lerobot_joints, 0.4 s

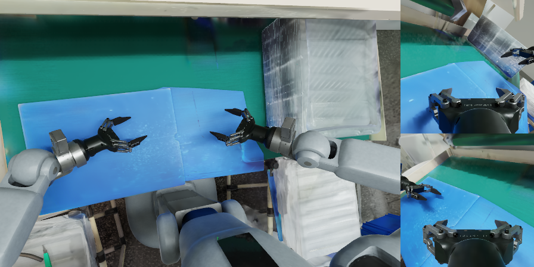R joints -147 -20 64 127 86 0 4, 341 -98 130, 40 67 -63, 65 -69 -32, 102. L joints 79 -25 -3 -95 -66 8 46, 350 155 71, 29 -89 -34, -69 -45 57, 97. Camera 325 154 824, -3 -26 -96, -11 -96 27
{"right_j1.pos": -147.1, "right_j2.pos": -19.9, "right_j3.pos": 63.5, "right_j4.pos": 127.0, "right_j5.pos": 85.9, "right_j6.pos": 0.2, "right_j7.pos": 4.1, "right_grip.pos": 100, "left_j1.pos": 79.1, "left_j2.pos": -25.3, "left_j3.pos": -2.8, "left_j4.pos": -94.5, "left_j5.pos": -65.8, "left_j6.pos": 8.4, "left_j7.pos": 46.0, "left_grip.pos": 95}

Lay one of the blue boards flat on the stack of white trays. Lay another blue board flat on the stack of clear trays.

{"right_j1.pos": -155.5, "right_j2.pos": 1.4, "right_j3.pos": 56.8, "right_j4.pos": 137.3, "right_j5.pos": 87.3, "right_j6.pos": 9.3, "right_j7.pos": 4.0, "right_grip.pos": 82, "left_j1.pos": 115.9, "left_j2.pos": -26.4, "left_j3.pos": -13.1, "left_j4.pos": -100.7, "left_j5.pos": -90.1, "left_j6.pos": -16.4, "left_j7.pos": 50.5, "left_grip.pos": 72}
